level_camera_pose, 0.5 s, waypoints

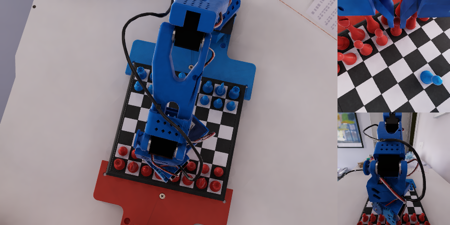R -1 677 82, 0 100 -1, -68 1 73, 4. Camera 701, 0 97 23, 100 0 0
R500669271500600499432501573004

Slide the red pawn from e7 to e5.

R500666271500600499432501573001
